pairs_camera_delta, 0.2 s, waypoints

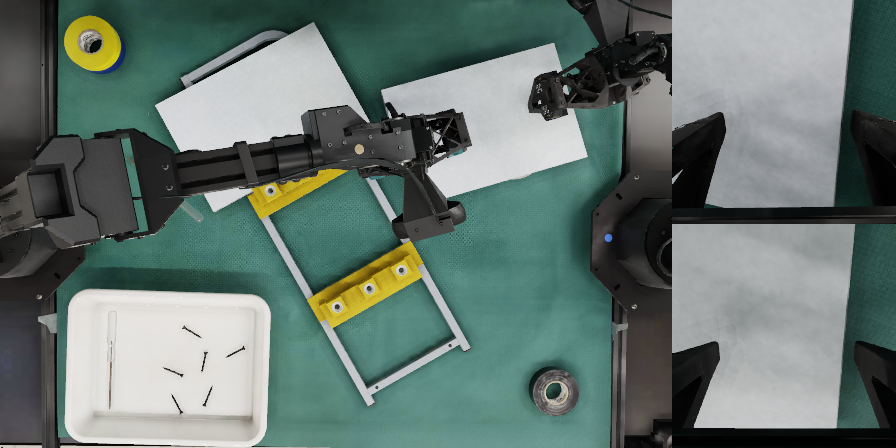R 321 -180 842, -27 5 96, 92 -27 27, 70. L 119 -115 842, 24 -10 97, -93 27 26, 70. Camera 884, 2 2 -100

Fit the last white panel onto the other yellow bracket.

R: position x=-3 y=+1 z=+0 rotation rx=+0.0 ry=+0.0 rz=-0.4 grip=-1 | L: position x=+3 y=-1 z=-1 rotation rx=-0.1 ry=+0.0 rz=-0.2
